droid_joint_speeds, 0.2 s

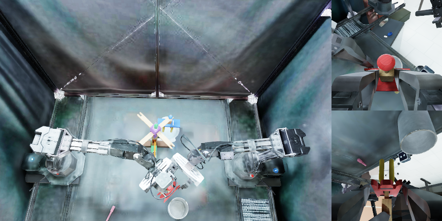R joints 3 -14 27 34 49 123, -117 -89 231, -47 47 -75, -71 -71 0, 43. L joints -5 11 -8 -35 51 53, -139 -60 268, -50 -54 -67, -71 70 -2, 21. Camera -253 -18 1228, 43 -3 -90, 1 -100 3

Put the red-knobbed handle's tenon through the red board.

[0.00, 0.00, 0.00, 0.00, 0.00, 0.00, 1.00, 0.00, 0.01, 0.05, -0.03, -0.05, 0.05, 1.00]
